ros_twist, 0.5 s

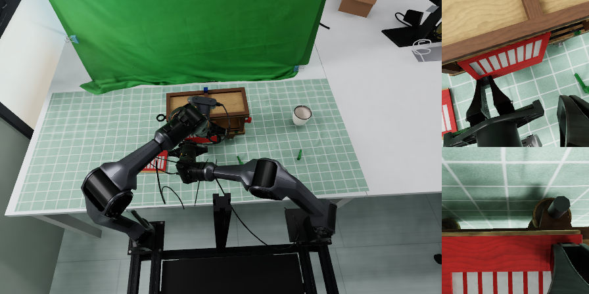R 325 145 80, 80 6 -59, -7 100 0, 14. L 289 66 224, 39 -15 -91, -27 -96 4, 0. Camera -170 45 951, 48 -3 -88, -5 -100 1

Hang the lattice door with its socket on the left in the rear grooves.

right_twist: {linear: {x: 0.001, y: 0.001, z: -0.001}, angular: {x: 0.00, y: 0.00, z: 0.00}}
right_gripper: {position: 0.000}
left_twist: {linear: {x: 0.000, y: 0.000, z: 0.000}, angular: {x: 0.00, y: 0.00, z: 0.00}}
left_gripper: {position: 0.000}
